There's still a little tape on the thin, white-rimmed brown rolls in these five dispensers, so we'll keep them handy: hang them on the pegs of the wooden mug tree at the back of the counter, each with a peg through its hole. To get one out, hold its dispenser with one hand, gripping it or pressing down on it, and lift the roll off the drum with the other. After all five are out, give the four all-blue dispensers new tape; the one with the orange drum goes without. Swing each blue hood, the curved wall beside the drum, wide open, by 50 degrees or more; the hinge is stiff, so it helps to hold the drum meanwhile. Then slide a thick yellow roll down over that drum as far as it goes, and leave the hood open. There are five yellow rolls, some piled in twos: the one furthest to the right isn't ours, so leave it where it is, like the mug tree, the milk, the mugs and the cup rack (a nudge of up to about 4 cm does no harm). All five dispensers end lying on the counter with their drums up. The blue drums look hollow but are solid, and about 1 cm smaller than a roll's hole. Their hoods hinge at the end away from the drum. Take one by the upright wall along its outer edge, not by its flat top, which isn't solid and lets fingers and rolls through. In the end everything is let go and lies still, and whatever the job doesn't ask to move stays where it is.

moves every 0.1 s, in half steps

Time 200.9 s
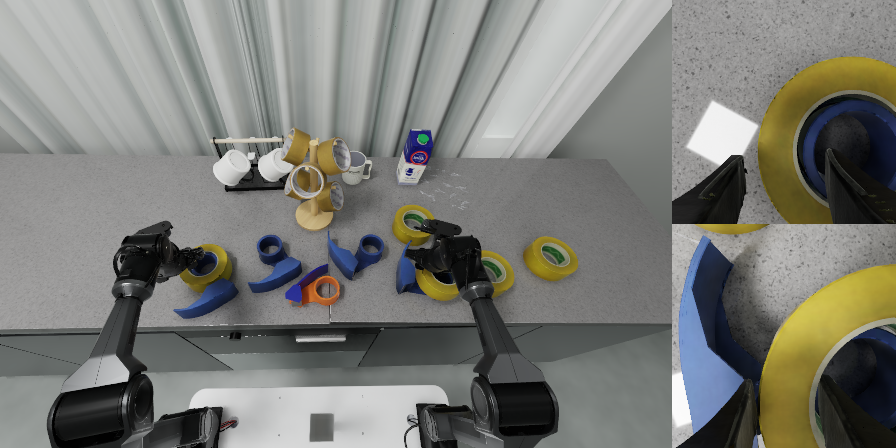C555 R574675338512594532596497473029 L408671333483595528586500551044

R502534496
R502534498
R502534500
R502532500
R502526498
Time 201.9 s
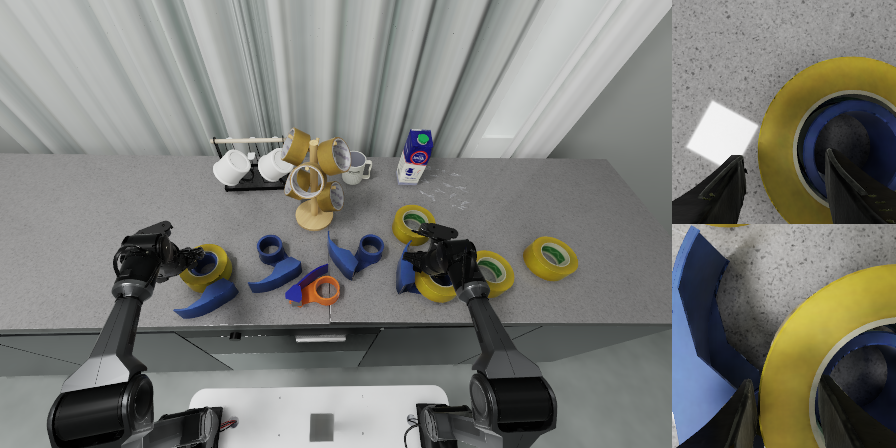C555 R574680339511594532596497473029 L408671333483595528586500551044

R502512496
R502508496
R502504498
hold
hold
hold
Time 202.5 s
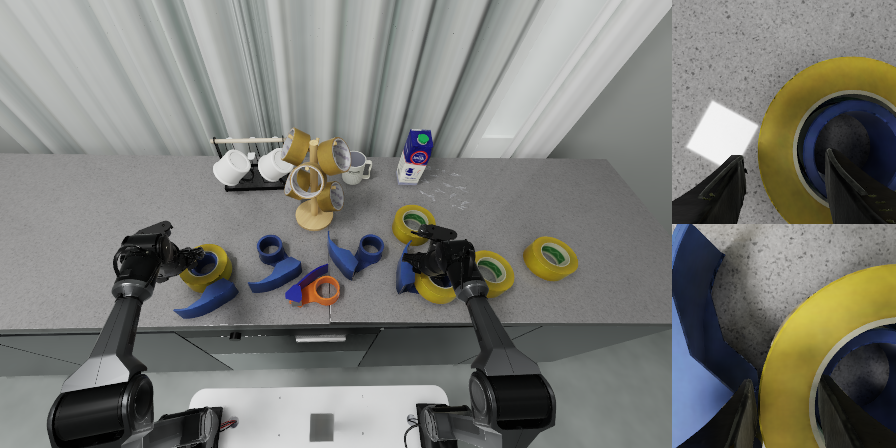C555 R574681339511595530596497473029 L408671333483595528586500551044

R502508494498500500516 L502494494504500500540
R501514488494500500516 L501486488506500502540
R500510492496500500512 L503480480508502502540
R500508492 L505478474510502502521
R500482490 L507476472510500502508
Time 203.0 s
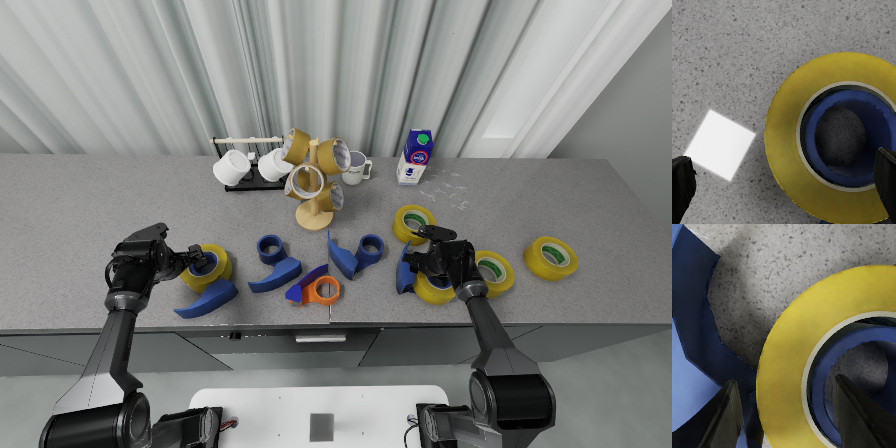C555 R574682338512595530596497473044 L408667330483593532586499550099

R499458486 L507474472512500501500
R525454483494502500512 L507474474514500501500
R551460482494502500512 L507474472514500501500
R573478483492502502506 L505476476512500501500
R577488484492502504500 L505478482512500501500
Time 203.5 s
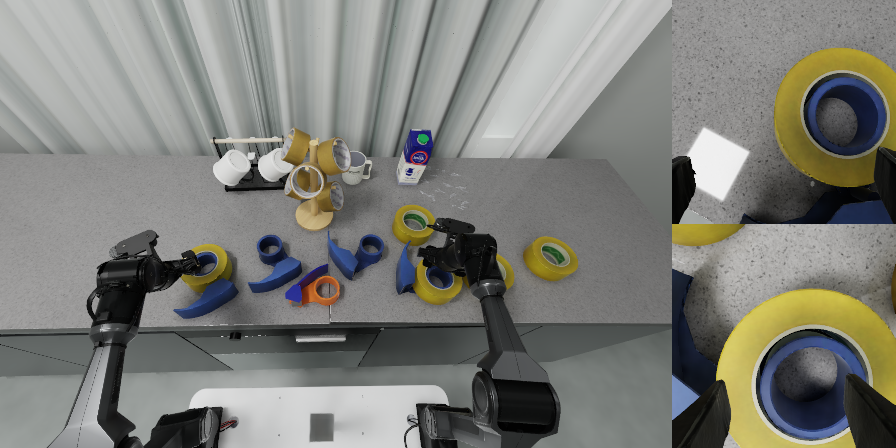C555 R582673338513594530596495472055 L410659323481589541587495550099

R559496485494500504500 L503488488508500502500
R559502487494500504500 L504492490508500502500
R564506489494500504500 L502494490506500502500
R564506491494500504500 L502496494506500502500
R566508491494498506500
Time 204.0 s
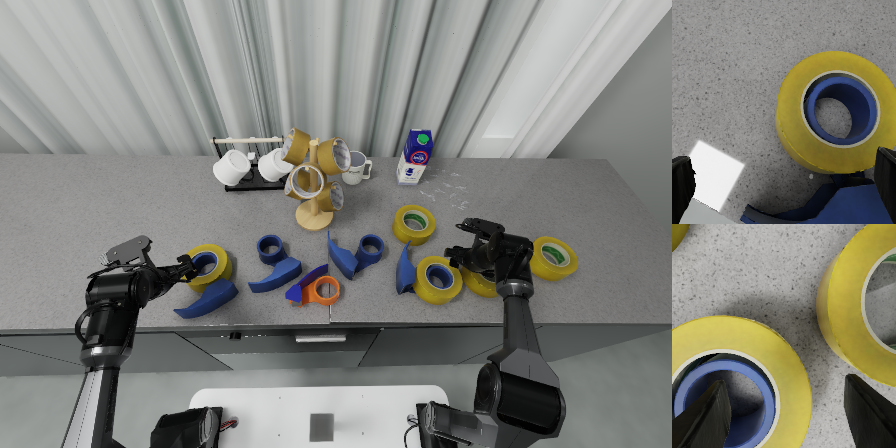C555 R600671337515594531595495471055 L410655319480586547587493550099

R568510491494498506500 L498506506
R564510491494498506500 L498510508
R564510489496500508500 L498512508
R566508489498500508500 L498512508
R560508491498498508500 L498512508
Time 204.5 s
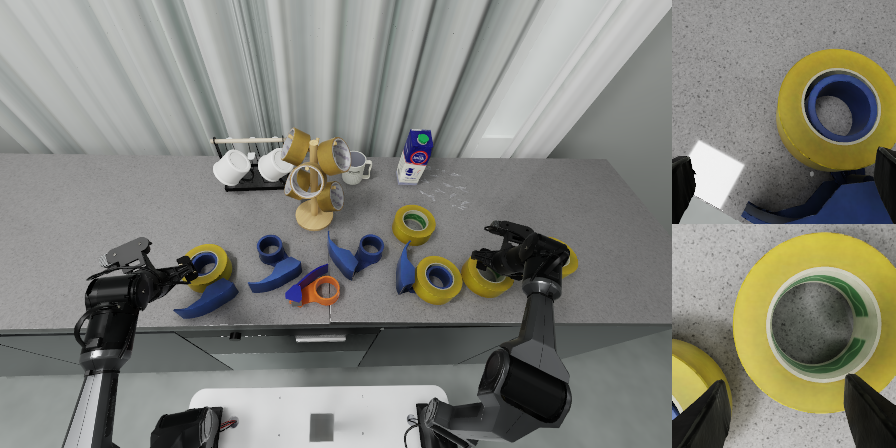C555 R615671335516594530595494470055 L411655318480586547587493550099

R558506491500498508500 L498508508
R552506494500498508500 L498506508498500500500
R544506494500498508500 L498504506
R526506495500498508500 L500504504
R518506495502498510500
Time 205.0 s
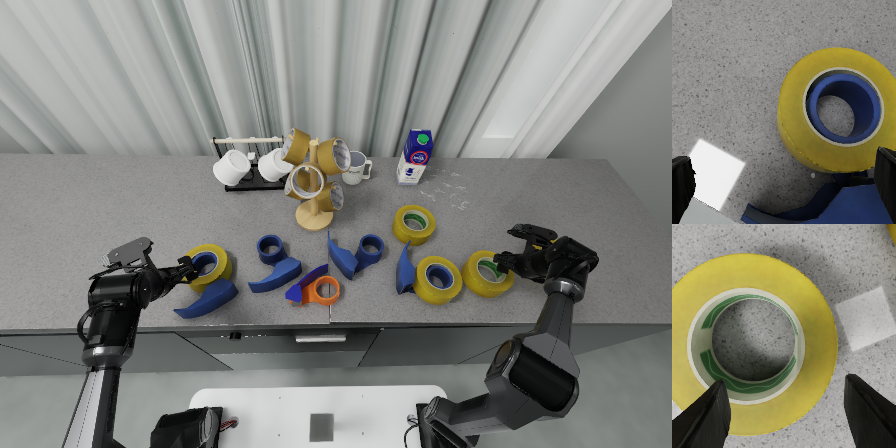C555 R630671334517594531595493470055 L410656319480586546586493550099

R512504497502498510500
R510502500502498510500
R506502500502498510500
R502502500502498510500
R500502500502498510500
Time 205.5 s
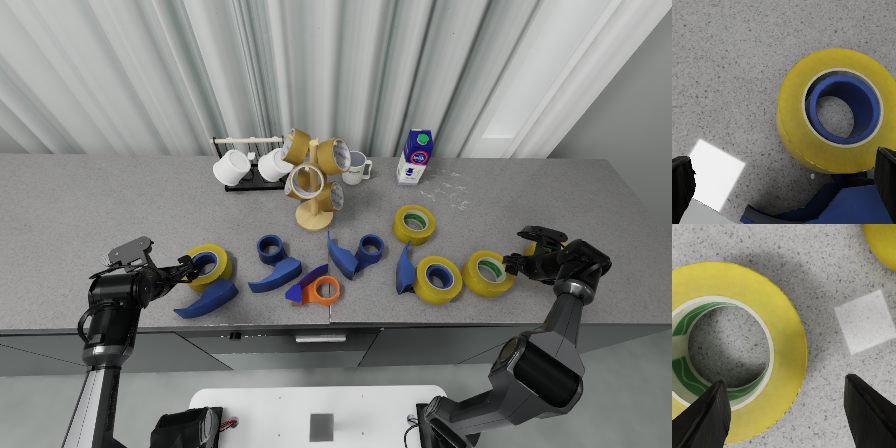C555 R636672333516593532595494470055 L410656319480586546586493550099

R496502500502498510500
R494504500500498508500 L500500498
R494506500498498506500 L500502496
R490506500498498506500
R488504501498500506500
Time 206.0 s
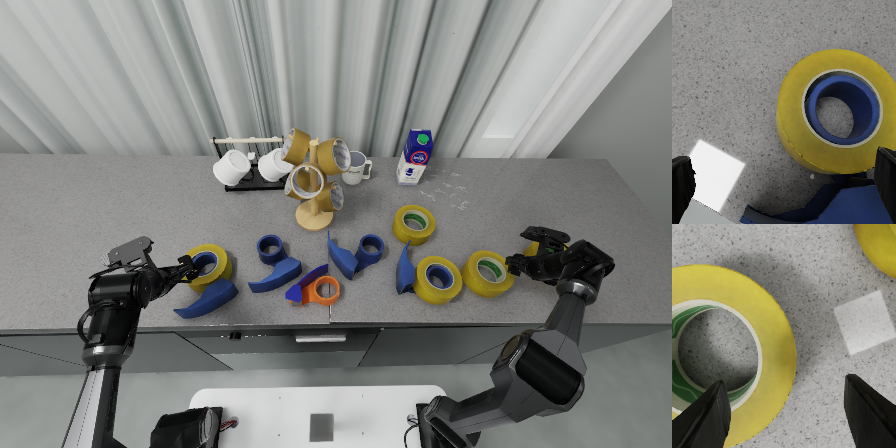C555 R637672333516593532595494470055 L410656319480586546586493550099

R486502501500500508500
R486500501500500508500
R484502501500498508500
R484502501500500508500
R486502501500500506500
R488500501
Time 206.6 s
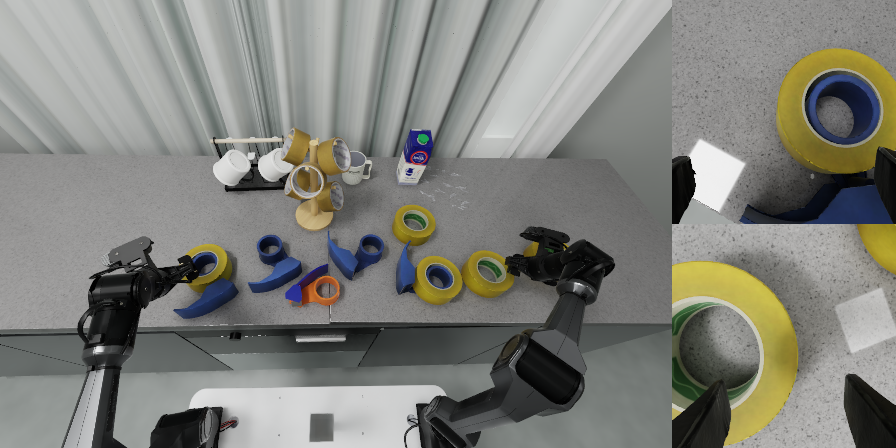C555 R637673333515594532595494470055 L410656319480586546586493550099

R492500500
R494500500
R496500500
hold
hold
R498516506
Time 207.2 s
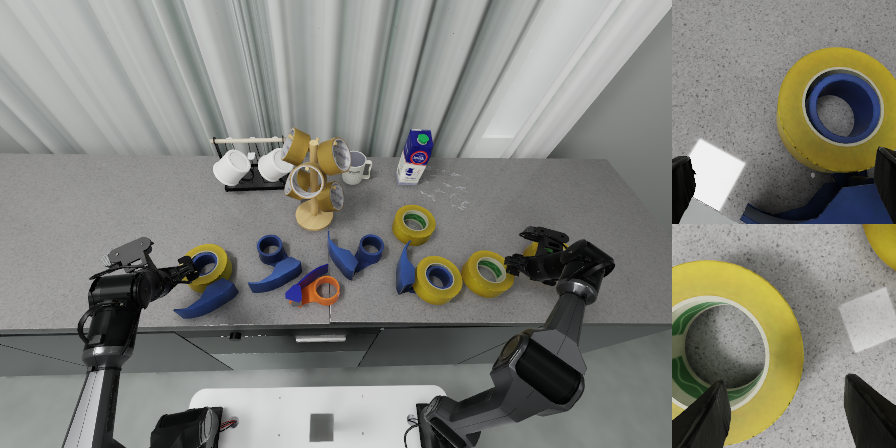C555 R636673333514594532595496470055 L410656319480586546586493550099

R501534512
R503544518
R507546524
R507536520
R507530518
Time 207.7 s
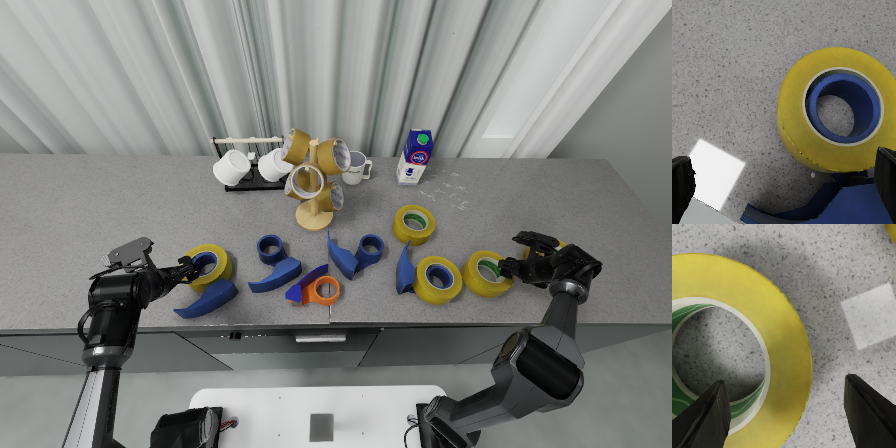C555 R636681335513594531595496470055 L410656319480586546586493550099

R507526516
R505524516
R505522514
R505520512
R505520512
